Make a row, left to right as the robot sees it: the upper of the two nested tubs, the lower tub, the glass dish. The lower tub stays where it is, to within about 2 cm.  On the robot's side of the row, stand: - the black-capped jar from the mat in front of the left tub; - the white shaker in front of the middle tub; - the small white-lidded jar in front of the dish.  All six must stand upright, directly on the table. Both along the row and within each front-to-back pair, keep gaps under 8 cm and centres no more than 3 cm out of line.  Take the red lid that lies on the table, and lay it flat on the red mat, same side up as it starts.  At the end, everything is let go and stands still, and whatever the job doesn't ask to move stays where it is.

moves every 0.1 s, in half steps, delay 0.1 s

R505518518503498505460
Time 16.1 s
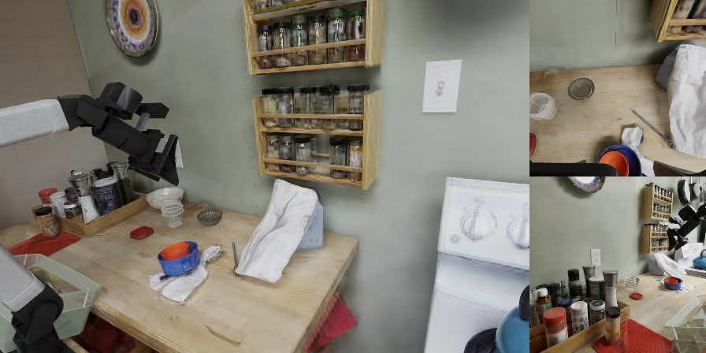C519 R434562432546566560580498440075

R512534537504496509460
R525568567507494519472
R533602590507492527494
R533624605509490534509
R529626610511488534500
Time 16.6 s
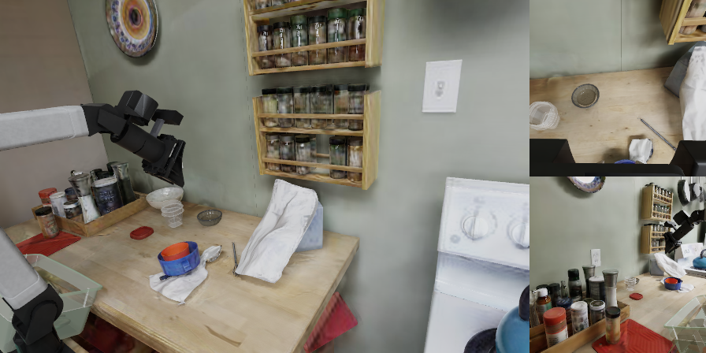C519 R440575445537568563581509443031

R528616614515488533500
R530606615518488532500
R530600613518488530500
R531588611519488528500
R530566600520490524500
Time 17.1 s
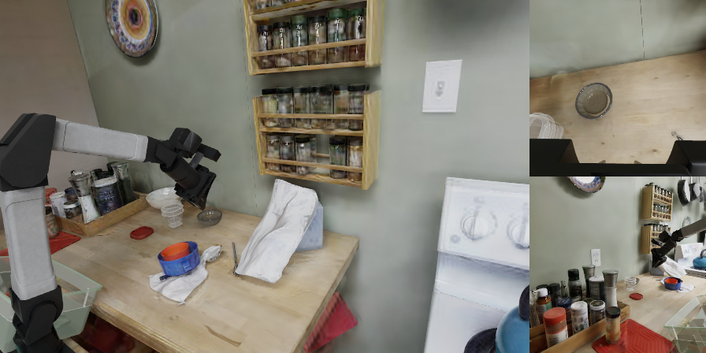C519 R446596463520571568581527448031

R525552588519490522500
R517538565514492516500
R511532549510494515500
R503524528505496512500
R500518515504498509500
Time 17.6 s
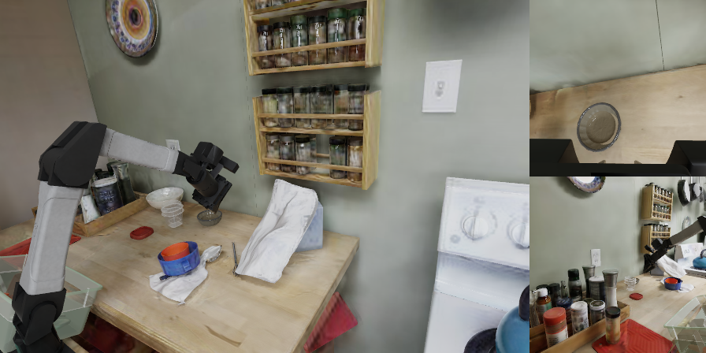C519 R450603475511566574580538454031

R498518506500498506500
R499518502
R500520500
R500520500
R500518500
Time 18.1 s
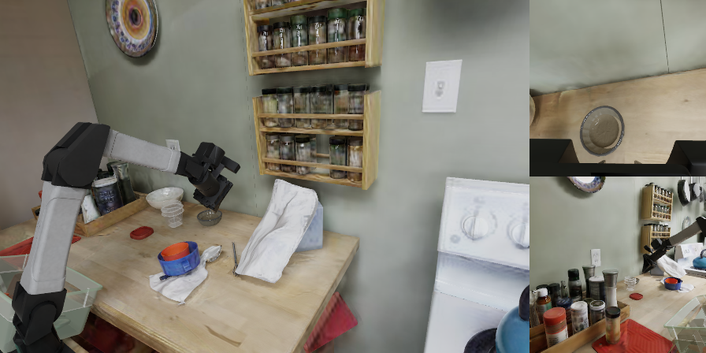C519 R450603476510566575580540455031

R500514500
R500506500
hold
hold
hold
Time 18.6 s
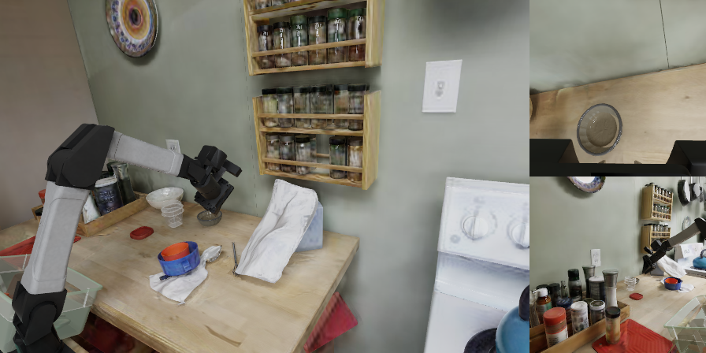C519 R450605476508566574579540455031

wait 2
R501518519
R502536538
R502548551
R498552549
R494544544
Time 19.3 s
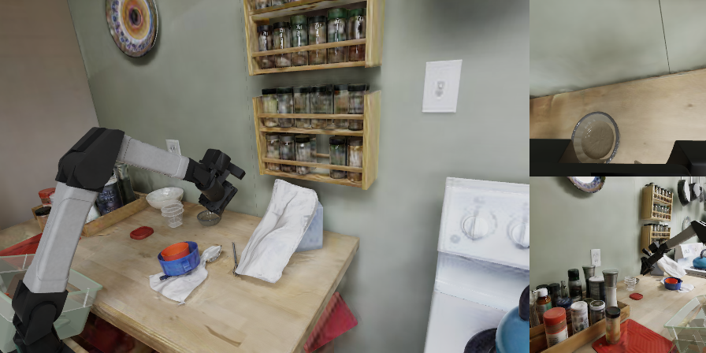C519 R451612481508567574579542455031

R497528539
R503518534
R506510524502504494500
R502510521
R501514519
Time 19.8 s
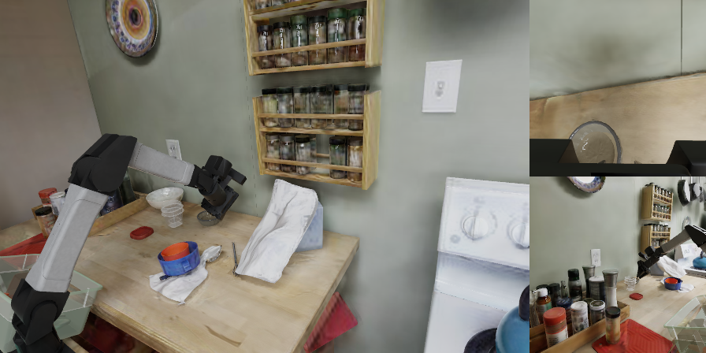C519 R451615486508566574579541454031

R498518520
R498520520
R497520518
R498516516
R497510512
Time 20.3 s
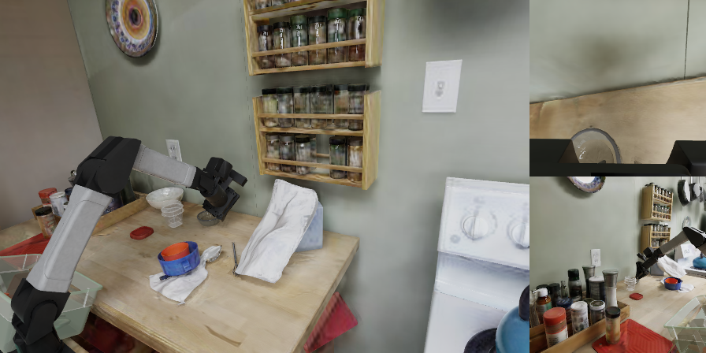C519 R452618489508566574579541454031

R498506508
R496504507
R496506505
R496506505
R496506505
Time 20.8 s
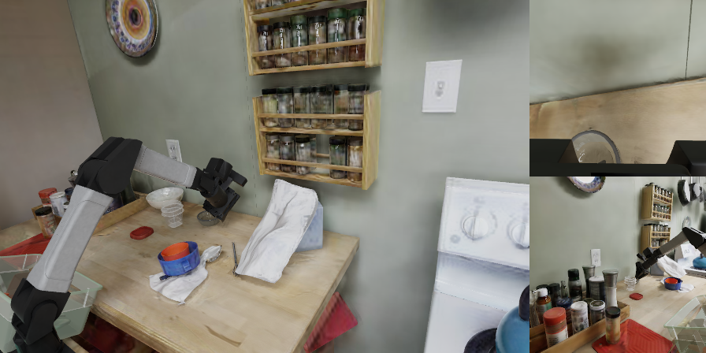C519 R451618490509566574579541454031

R497506503
R500506500
hold
hold
hold
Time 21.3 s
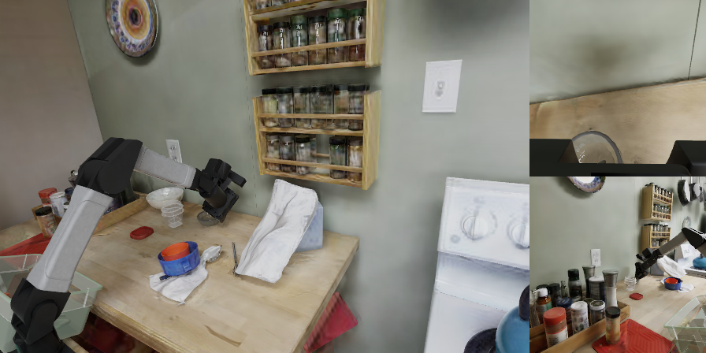C519 R451619490510567574579540454031

hold
R501498498502500501469
R501498498502500501469
R500498500499500502483
R499502496498500501494
R499502496498500501494
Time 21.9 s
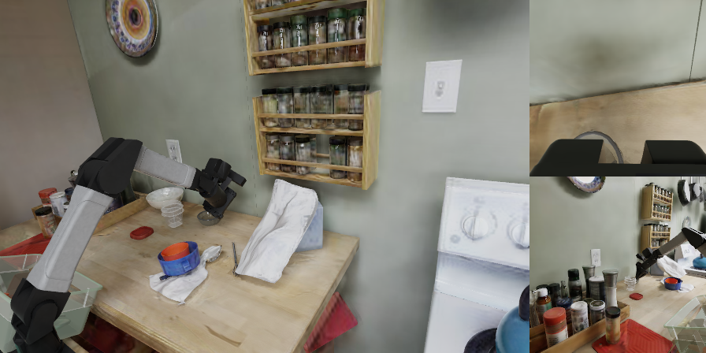C519 R451619491510566575579541454006

R499502496498500501494
R499502496
R497502495
R497482495
R495464495
R485438473
R476416454502498499494
R463410433505496497494
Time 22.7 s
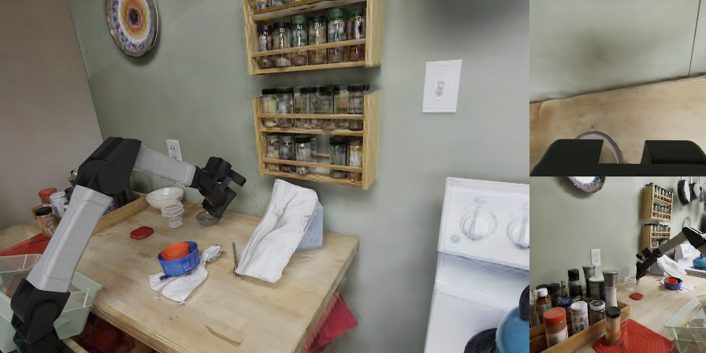C519 R448616486508570571578541452006

R459408426507494496494
R463418433510494494494
R469464454509494496494
R475502472509494496494
R480524488509494498494
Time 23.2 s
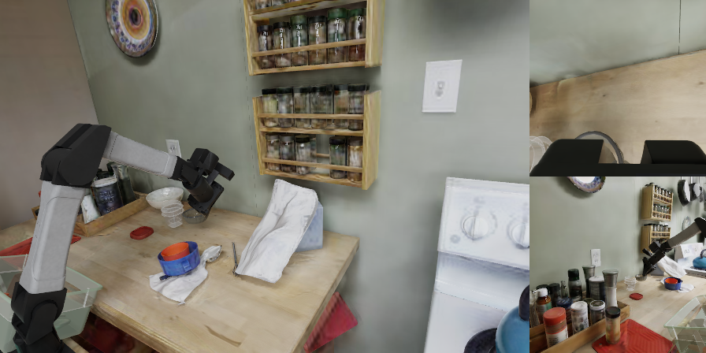C519 R442610475507570571579540453006

R487520496511494497494
R495504509516494494494
R499490516517494492494
R501490517516496494494
R499494516514496494494
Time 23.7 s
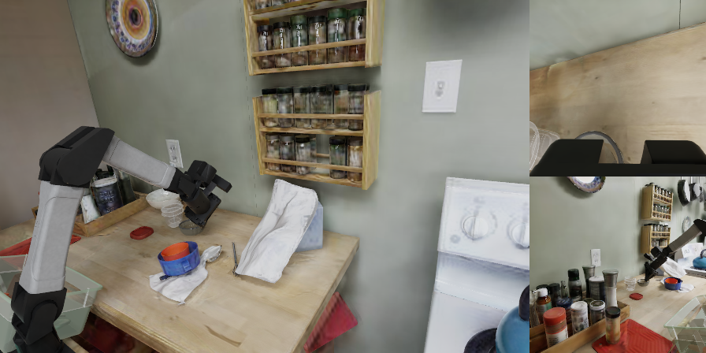C519 R440616473507571571579540453006

R498500514514496496494
R497506510511496497494
R499510510509496498494
R497512510509496498494
R495508509509496498494
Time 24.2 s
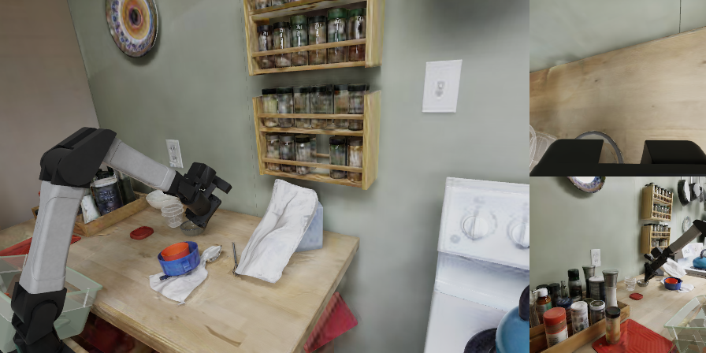C519 R441618473508569572579540454006

R496502507509496498494
R495502505506496500494
R495504503506496500494
R495504503506496500494
R495504505506496500494
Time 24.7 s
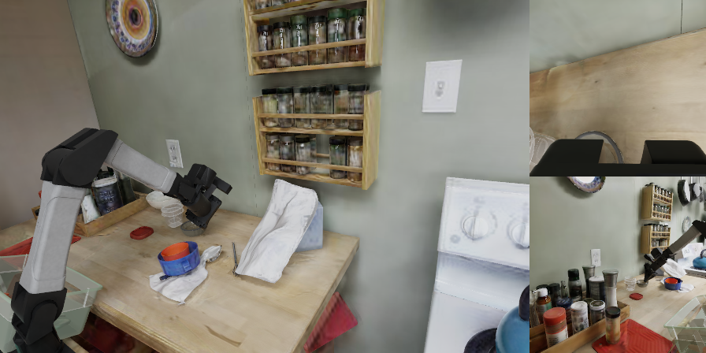C519 R441618474508567573580540455006

R495502503
R496502501
hold
hold
hold
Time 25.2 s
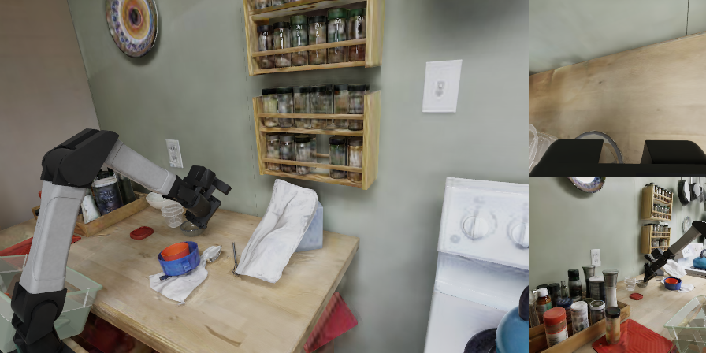C519 R440618474507566575580541457006

hold
R501502498498500499526
R501502498498500499526
R501502498498500499524
hold
hold
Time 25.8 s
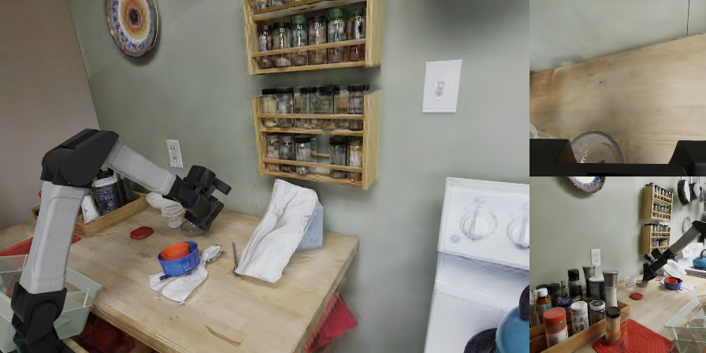C519 R440618474507566575581541457033

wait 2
R500482492
R498462485
R497440480
R499416481
R484382483501508488540
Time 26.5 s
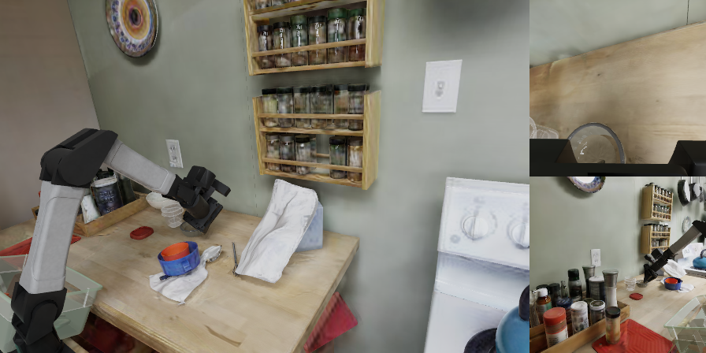C519 R439618471505569572580541456033

R467360484500512479540
R430370511492520469529
R393392538486526463507
R382430556479530463500
R395454553474536466500
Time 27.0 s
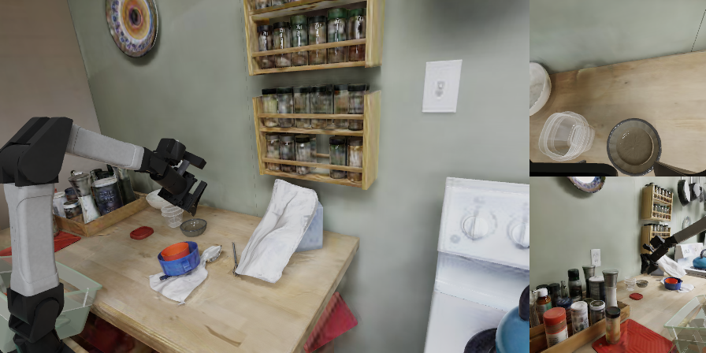C519 R420598477519570569584524452075

R430466541476542468500
R453480534477544471500
R473494515478540475500
R480498503481534480500
R496496491487524488500
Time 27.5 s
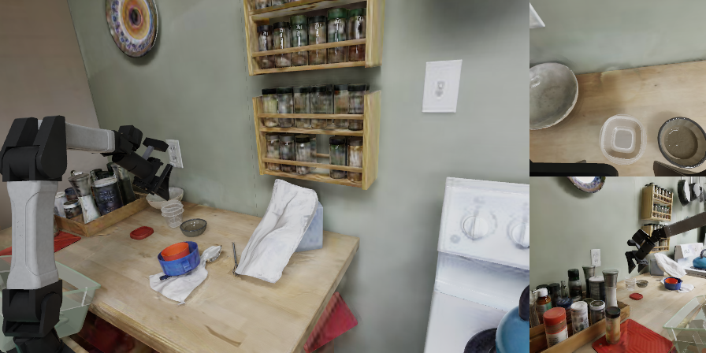C519 R404594488542573555578502438074

R508490488494518492500
R512488489499512496500
R509486496501510496500
R506484500502506499500
R506484502504506499500
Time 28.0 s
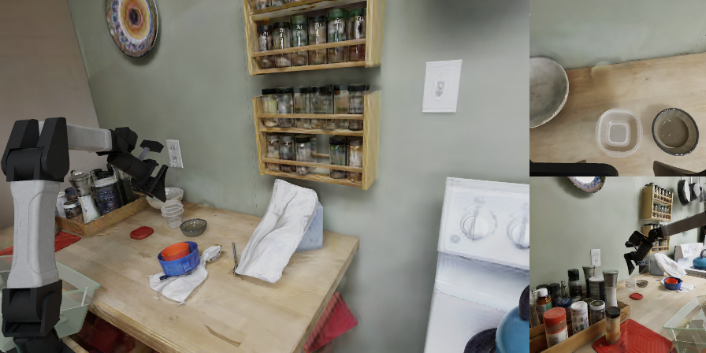C519 R405594486546573550575497434074

R505486505504504499500
R503490505
R501490504
R499496502
hold
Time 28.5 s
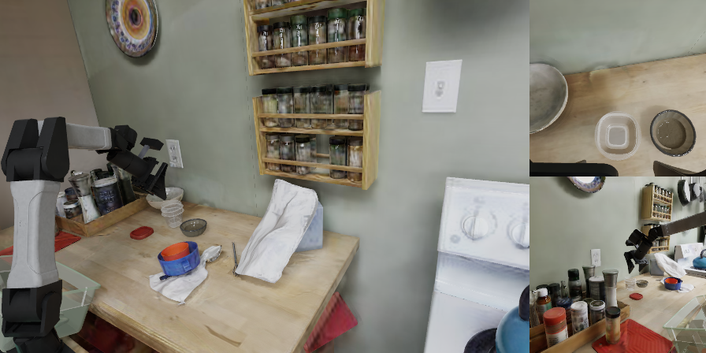C519 R405593487547572550574498433074

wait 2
R509516511
R521532522
R529542531
R531544536
R525534536
R515520535506496502500
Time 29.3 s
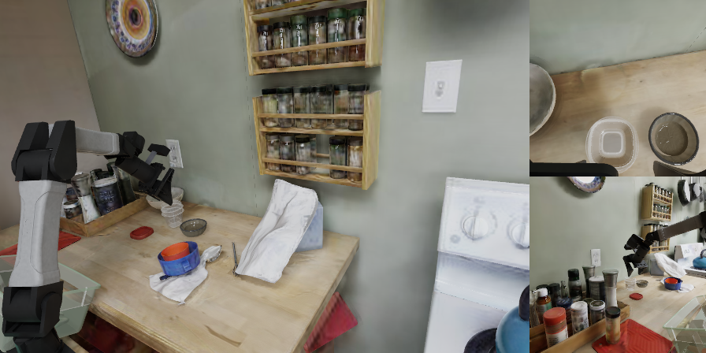C519 R410601489549574546572496431074

R509510536508496500500
R506504531508496500500
R506506529508496502500
R507510525506496502500
R509514526506496502500
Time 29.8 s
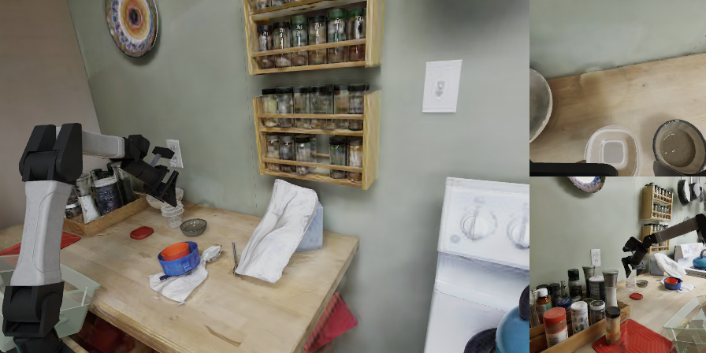C519 R411602492549573548572497431074

R510516524
R508514523
R505510520
R503504518
R502502515
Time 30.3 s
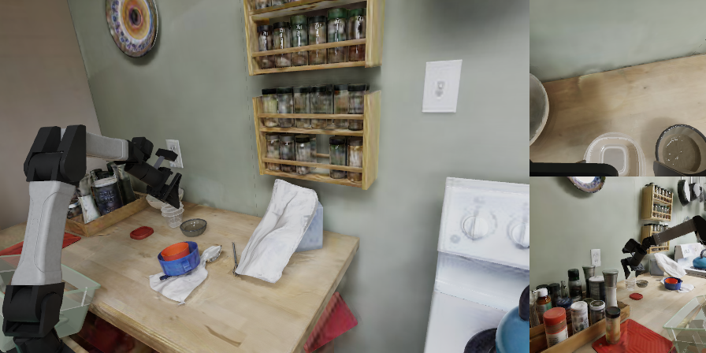C519 R413604493549573548572497431074

R502500515
R500500515
R500502515
R501502513
R499502510
R501500504
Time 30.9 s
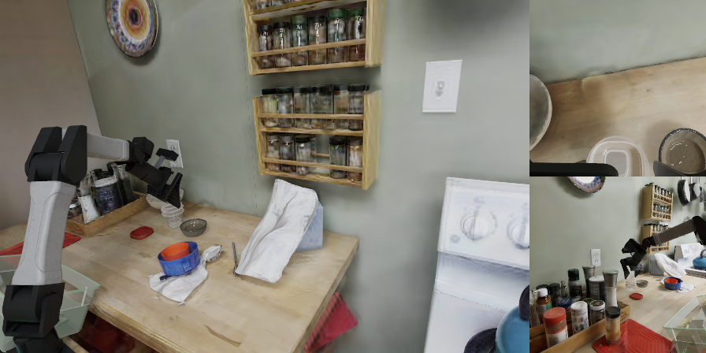C519 R413605495548572550573499432074

hold
hold
hold
hold
R500500500498500499474
R500500500498500499474
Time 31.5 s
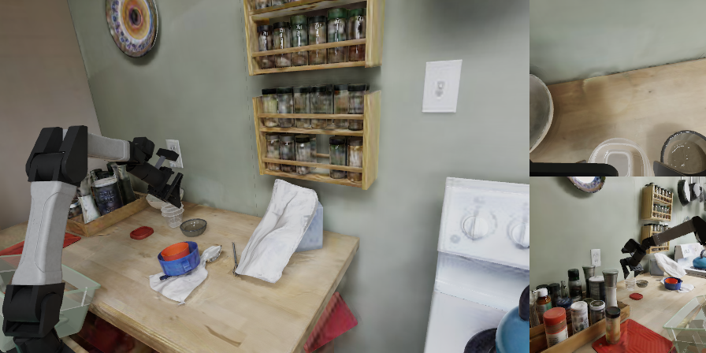C519 R413604495547572551574499432062

R501500498498500499486
R500504494498502499490
R500506494496502499490
R500506494496502499490
R500506494
R500504494
R499494496
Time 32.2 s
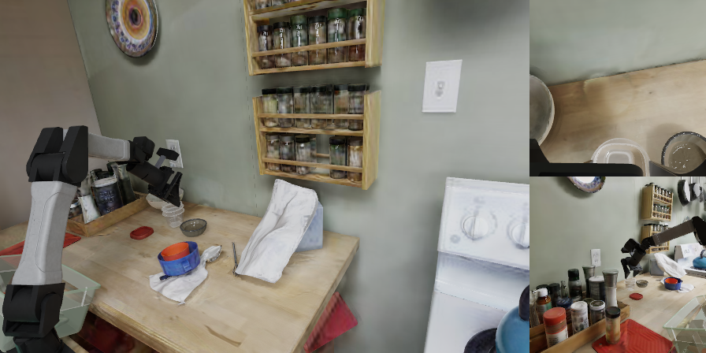C519 R413604495547572550574499432059

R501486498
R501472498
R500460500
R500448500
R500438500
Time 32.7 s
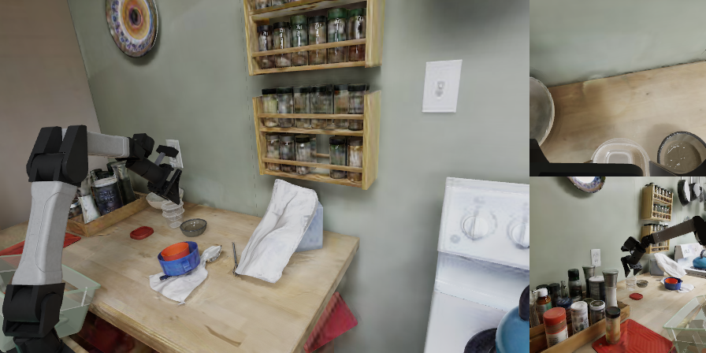C519 R413600495548572550573498432059

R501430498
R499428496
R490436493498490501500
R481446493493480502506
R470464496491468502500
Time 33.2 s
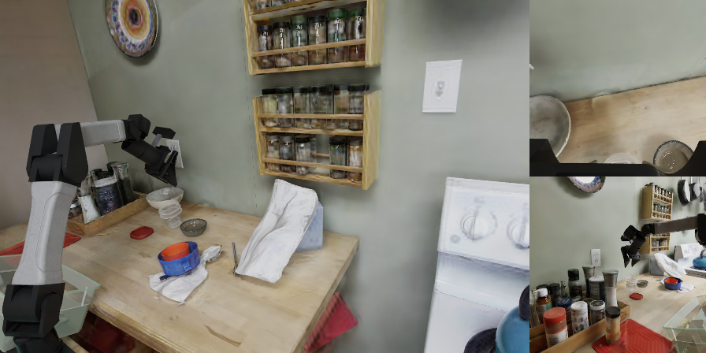C519 R413585497548570553575500433047

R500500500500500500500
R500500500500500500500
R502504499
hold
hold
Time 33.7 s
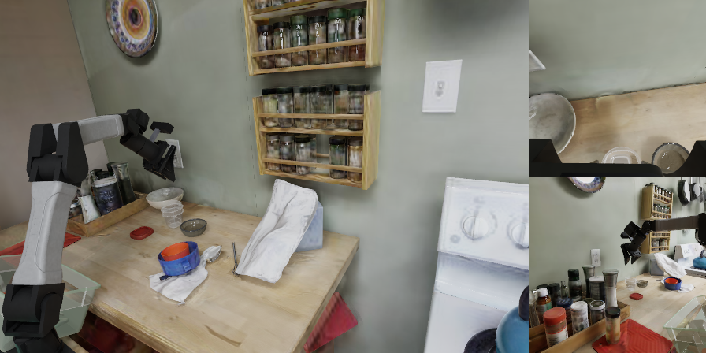C519 R413582497546570554577499436047

R498516499500498500527
R499532498499498502527
R499562496498494501515
R497570495499492502500
R496550501506492502500
